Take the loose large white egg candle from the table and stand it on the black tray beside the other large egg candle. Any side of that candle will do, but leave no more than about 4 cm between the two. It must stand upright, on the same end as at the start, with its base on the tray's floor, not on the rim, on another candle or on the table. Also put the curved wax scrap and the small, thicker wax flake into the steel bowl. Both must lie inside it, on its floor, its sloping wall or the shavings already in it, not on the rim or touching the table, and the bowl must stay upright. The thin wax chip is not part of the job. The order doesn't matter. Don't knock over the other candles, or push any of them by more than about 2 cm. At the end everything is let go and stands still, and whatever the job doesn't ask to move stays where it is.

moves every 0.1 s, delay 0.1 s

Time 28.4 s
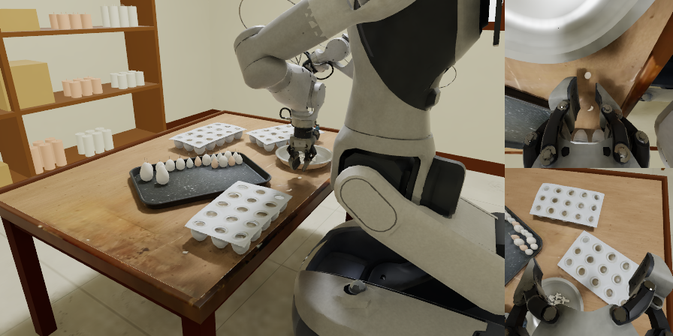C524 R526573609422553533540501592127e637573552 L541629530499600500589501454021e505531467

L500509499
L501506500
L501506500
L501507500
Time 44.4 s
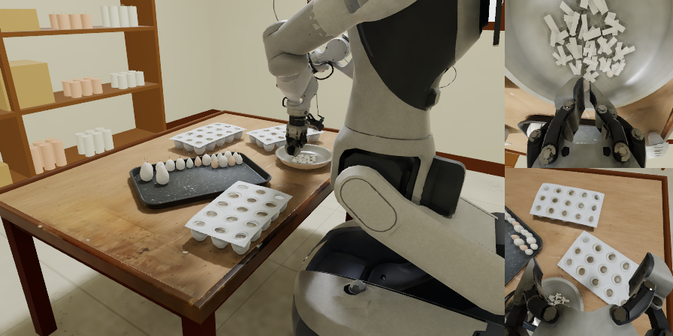C524 R526573609422553533540501592127e637573552 L540628560499600500561500421006e521529491

L500506500e506508498
L503503500
hold
hold
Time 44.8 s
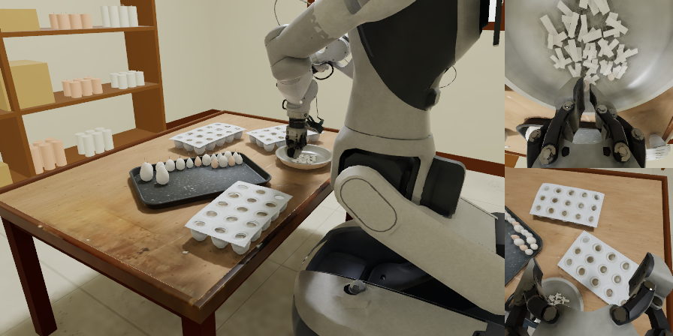C524 R526573609422553533540501592127e637573552 L540629560499600500561500421006e522531491

hold
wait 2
L500500500500500500516
L500500500500500500516
L500500500500500500512
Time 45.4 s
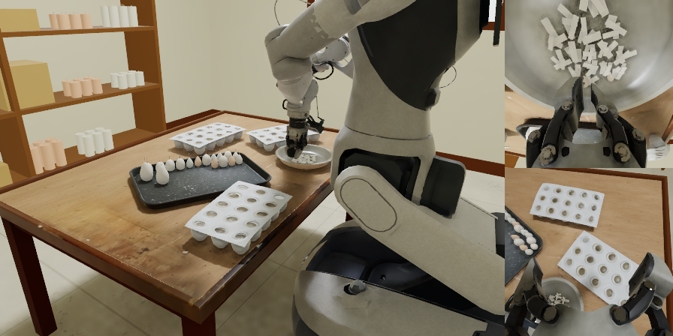C524 R526573609422553533540501592127e637573552 L540629560499600500561500421019e523531491

hold
hold
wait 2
L499490499
L498480498
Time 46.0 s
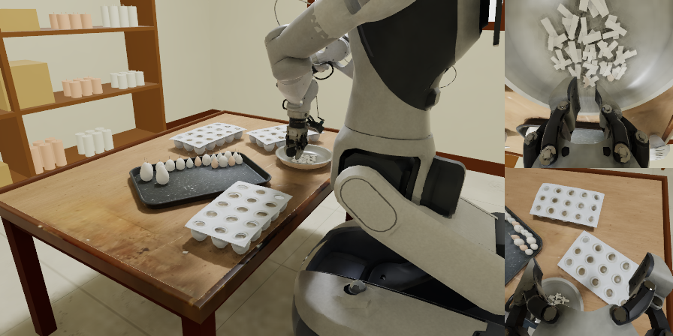C524 R526573609422553533540501592127e637573552 L540628560500600499561500421021e521530490

L494468494
L491461489
L490466488
L492473489
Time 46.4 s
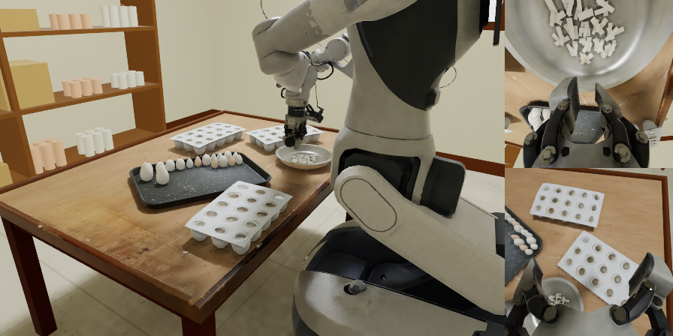C524 R526573609422553533540501592127e637573552 L537615556499600500561500421021e513526486

L496486493
L499495499
hold
hold
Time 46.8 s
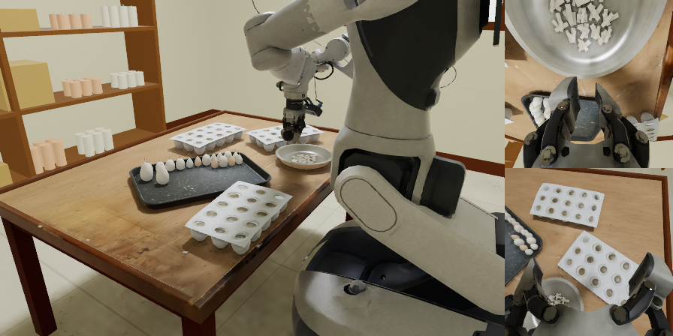C524 R526573609422553533540501592127e637573552 L536612554499600500561500421021e510524483

hold
hold
hold
hold
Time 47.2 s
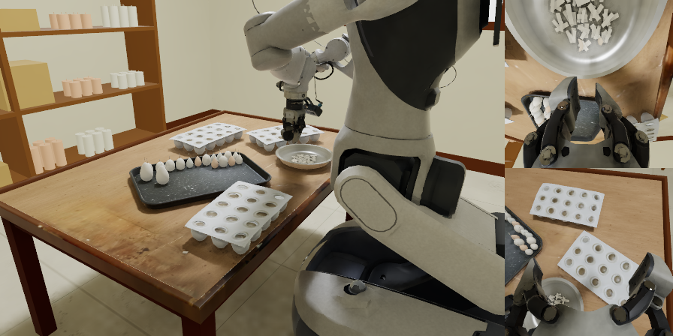C524 R526573609422553533540501592127e637573552 L536612554499600500561500421021e510524483

hold
hold
hold
hold
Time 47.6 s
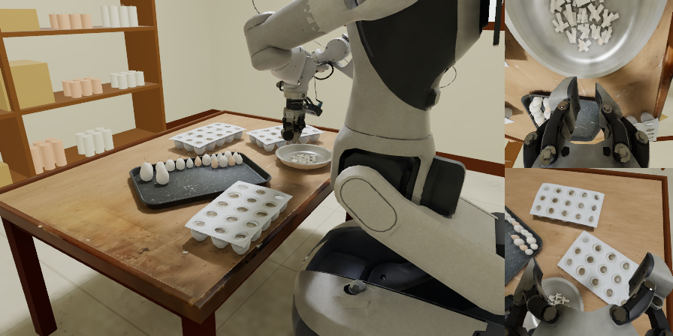C524 R526573609422553533540501592127e637573552 L536612554499600500561500421021e510524483

hold
hold
hold
hold
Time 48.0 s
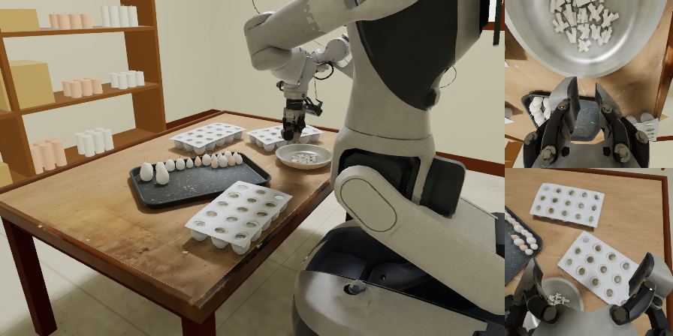C524 R526573609422553533540501592127e637573552 L536612554499600500561500421021e510524483

done
